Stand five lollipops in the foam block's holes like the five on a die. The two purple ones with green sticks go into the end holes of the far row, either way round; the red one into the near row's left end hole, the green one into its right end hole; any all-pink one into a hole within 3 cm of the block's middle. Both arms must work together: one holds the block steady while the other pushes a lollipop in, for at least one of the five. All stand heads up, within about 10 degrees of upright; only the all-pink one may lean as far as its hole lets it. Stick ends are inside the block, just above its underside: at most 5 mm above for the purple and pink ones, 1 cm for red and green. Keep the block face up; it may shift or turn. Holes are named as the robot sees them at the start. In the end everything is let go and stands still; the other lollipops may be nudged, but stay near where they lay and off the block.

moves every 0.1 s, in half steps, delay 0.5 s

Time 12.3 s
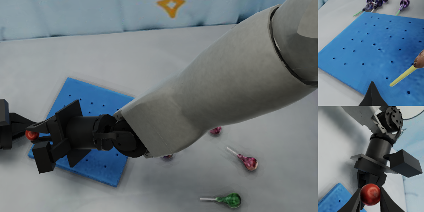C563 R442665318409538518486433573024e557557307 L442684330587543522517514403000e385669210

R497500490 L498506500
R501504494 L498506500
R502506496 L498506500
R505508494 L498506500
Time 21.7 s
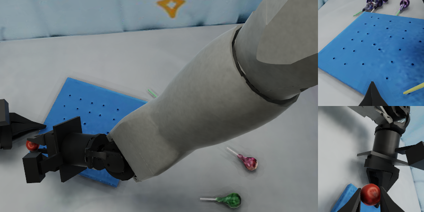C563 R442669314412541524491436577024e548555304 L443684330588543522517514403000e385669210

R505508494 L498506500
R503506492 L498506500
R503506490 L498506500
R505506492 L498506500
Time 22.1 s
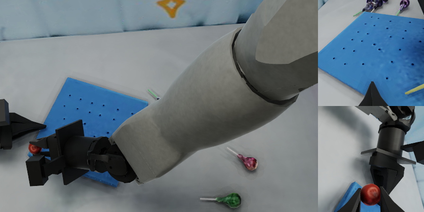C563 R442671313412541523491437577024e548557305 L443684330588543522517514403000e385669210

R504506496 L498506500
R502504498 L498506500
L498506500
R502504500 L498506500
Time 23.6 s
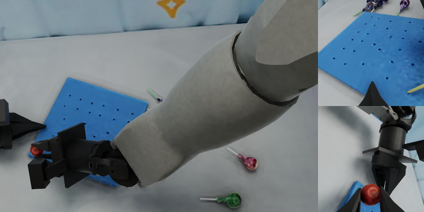C563 R443672312412540524492437577024e548558305 L443684330588543522517514403000e385669210

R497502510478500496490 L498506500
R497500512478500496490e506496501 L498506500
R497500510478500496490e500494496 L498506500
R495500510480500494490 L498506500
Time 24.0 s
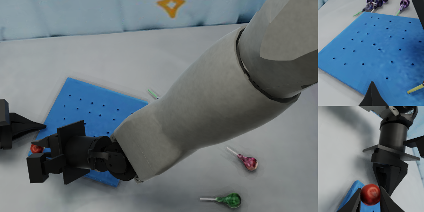C563 R442672314413545520490444583024e551558306 L443684330588543522517514403000e385669210

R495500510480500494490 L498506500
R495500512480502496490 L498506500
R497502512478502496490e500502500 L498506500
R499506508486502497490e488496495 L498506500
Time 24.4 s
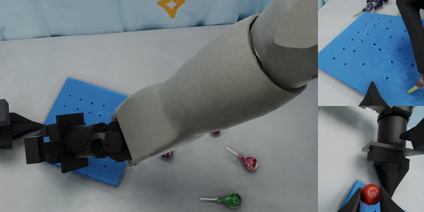C563 R442673316414550513489458590024e554559308 L443684330588543522517514403000e385669210

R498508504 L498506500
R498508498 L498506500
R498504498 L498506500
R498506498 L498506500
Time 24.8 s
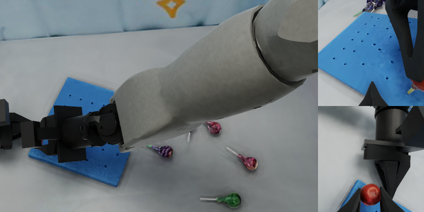C563 R441674318417555506489473596024e555559308 L443684330588543522517514403000e385669210

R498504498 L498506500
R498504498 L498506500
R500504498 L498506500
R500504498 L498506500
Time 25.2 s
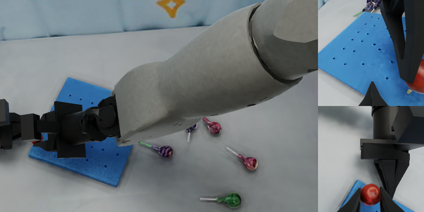C563 R441674319417555505488474596024e554559308 L443684330588543522517514403000e385669210

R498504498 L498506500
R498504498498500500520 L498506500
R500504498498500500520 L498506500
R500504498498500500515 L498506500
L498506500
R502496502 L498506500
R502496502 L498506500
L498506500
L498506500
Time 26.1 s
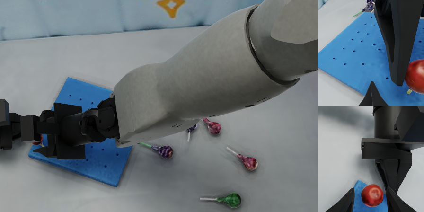C563 R441675318417555504488475596042e554560308 L443684330588543522517514403000e385669210

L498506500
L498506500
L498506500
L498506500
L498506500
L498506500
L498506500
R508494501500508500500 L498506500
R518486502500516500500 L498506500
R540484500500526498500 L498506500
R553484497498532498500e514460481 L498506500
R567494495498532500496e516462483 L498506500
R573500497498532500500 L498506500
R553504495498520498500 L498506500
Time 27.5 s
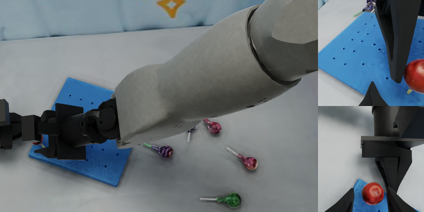C563 R443674318418556508493476597042e555558307 L443684330588543522517514403000e385669210

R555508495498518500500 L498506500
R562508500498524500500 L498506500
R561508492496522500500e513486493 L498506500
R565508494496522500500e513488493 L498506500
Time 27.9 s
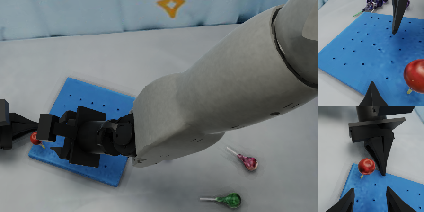C563 R454672318422557527516476596038e559552305 L443684330588543522517514403000e385669210

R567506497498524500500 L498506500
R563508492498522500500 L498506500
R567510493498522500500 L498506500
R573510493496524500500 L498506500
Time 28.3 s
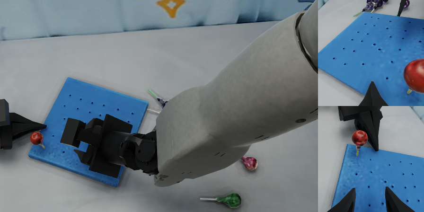C563 R467675317428558537530479593038e563550305 L443684330588543522517514403000e385669210

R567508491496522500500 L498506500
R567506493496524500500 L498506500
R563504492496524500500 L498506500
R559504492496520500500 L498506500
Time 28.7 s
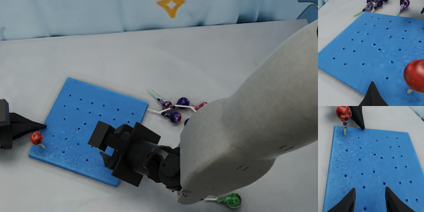C563 R479676317435559548545478587038e566549304 L443684330588543522517514403000e385669210

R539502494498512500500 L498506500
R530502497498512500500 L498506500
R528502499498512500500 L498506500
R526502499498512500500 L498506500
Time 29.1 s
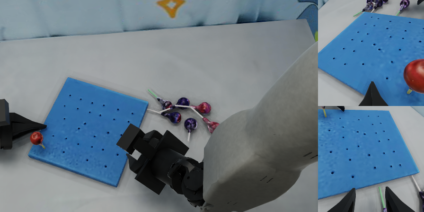C563 R493677316444561557558480579038e571549305 L443684330588543522517514403000e385669210

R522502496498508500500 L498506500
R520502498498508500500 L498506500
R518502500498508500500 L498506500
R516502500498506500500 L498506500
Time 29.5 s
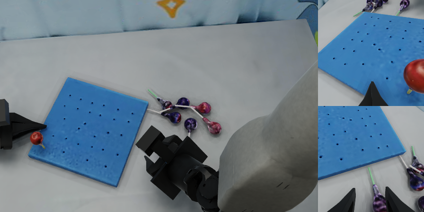C563 R500678315450562560565481574038e574549305 L443684330588543522517514403000e385669210

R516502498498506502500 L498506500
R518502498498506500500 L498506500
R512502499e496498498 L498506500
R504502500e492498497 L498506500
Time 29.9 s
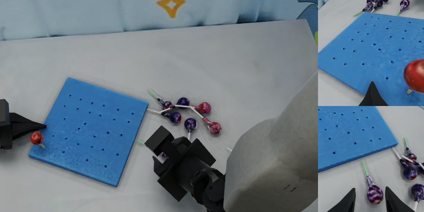C563 R504678315453563562569482570038e577549305 L443684330588543522517514403000e385669210

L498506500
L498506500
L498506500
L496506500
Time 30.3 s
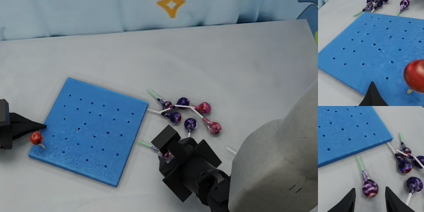C563 R507679315456564563572483568038e578549305 L443684330588543522517514403000e385669210

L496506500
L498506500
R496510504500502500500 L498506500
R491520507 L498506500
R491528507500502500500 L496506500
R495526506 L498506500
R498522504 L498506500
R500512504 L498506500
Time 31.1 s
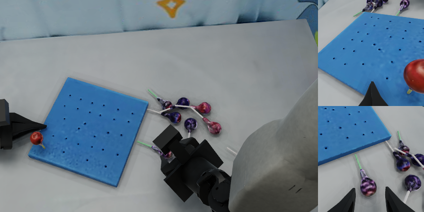C563 R507679315456564563572483567038e577550306 L443684330588543522517514403000e385669210

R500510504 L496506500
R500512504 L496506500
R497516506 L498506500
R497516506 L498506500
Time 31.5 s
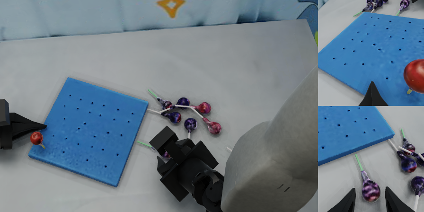C563 R506683316457564564572483567038e574553308 L443684330588543522517514403000e385669210

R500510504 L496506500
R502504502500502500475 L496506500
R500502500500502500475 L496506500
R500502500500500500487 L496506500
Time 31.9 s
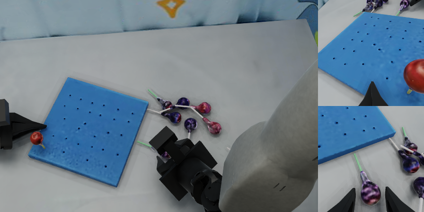C563 R505685317456564564572483567038e573555308 L443684330588543522517514403000e385669210

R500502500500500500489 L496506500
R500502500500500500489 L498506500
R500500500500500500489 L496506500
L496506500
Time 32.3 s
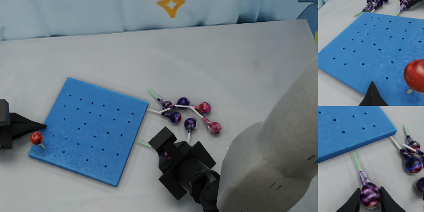C563 R505687317457564564573483566025e573556309 L443684330588543522517514403000e385669210

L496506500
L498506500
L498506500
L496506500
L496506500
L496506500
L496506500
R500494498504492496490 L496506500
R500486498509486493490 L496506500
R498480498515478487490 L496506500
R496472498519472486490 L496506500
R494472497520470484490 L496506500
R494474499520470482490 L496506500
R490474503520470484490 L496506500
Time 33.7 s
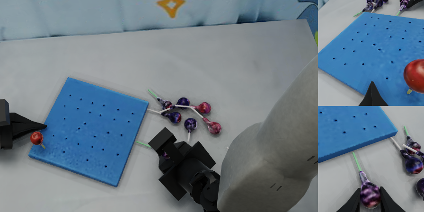C563 R505686317456563564570480569025e570554308 L443684330588543522517514403000e385669210

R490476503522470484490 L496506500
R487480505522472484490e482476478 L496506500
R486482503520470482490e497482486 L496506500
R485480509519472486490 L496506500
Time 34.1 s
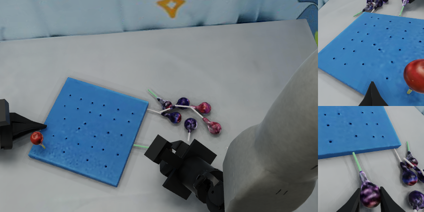C563 R504681317449560562552464578025e562547302 L443684330588543522517514403000e385669210

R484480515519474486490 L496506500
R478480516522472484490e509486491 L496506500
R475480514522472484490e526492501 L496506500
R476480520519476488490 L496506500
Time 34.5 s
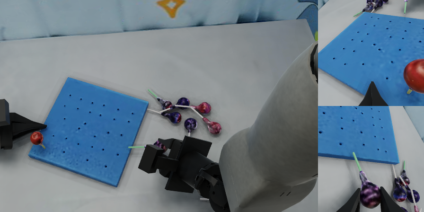C563 R501678316442558558529448580025e555541296 L443684330588543522517514403000e385669210

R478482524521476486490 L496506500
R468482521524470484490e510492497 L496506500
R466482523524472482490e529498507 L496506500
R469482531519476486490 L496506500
